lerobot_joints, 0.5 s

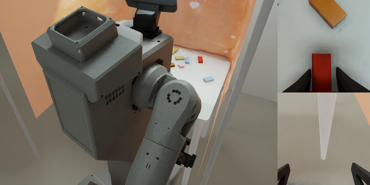R joints 54 -9 7 121 0 -15 -2, 239 -165 -192, 78 14 -61, 18 -98 0, 89. L joints 58 67 -73 -95 28 30 56, 581 303 20, 12 -45 -89, -96 -27 0, 37. Torso joints -443. Base. Head 22 52. Camera -487 -473 912, 56 49 -67, 65 -76 0
{"right_j1.pos": 53.6, "right_j2.pos": -9.0, "right_j3.pos": 7.5, "right_j4.pos": 121.0, "right_j5.pos": -0.2, "right_j6.pos": -14.7, "right_j7.pos": -1.5, "right_grip.pos": 99, "left_j1.pos": 58.1, "left_j2.pos": 67.3, "left_j3.pos": -72.9, "left_j4.pos": -95.1, "left_j5.pos": 28.1, "left_j6.pos": 30.1, "left_j7.pos": 56.0, "left_grip.pos": 41, "t1.pos": -442.5, "forward.pos": 0.0, "left.pos": 0.0, "turn_left.pos": 0.0, "pan.pos": 22.0, "tilt.pos": 51.8}

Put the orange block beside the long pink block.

{"right_j1.pos": 53.6, "right_j2.pos": -9.0, "right_j3.pos": 7.5, "right_j4.pos": 121.0, "right_j5.pos": -0.2, "right_j6.pos": -14.7, "right_j7.pos": -1.5, "right_grip.pos": 99, "left_j1.pos": 56.9, "left_j2.pos": 67.6, "left_j3.pos": -67.1, "left_j4.pos": -101.6, "left_j5.pos": 39.5, "left_j6.pos": 47.3, "left_j7.pos": 40.7, "left_grip.pos": 51, "t1.pos": -442.5, "forward.pos": 0.0, "left.pos": 0.0, "turn_left.pos": 0.0, "pan.pos": 22.0, "tilt.pos": 51.8}
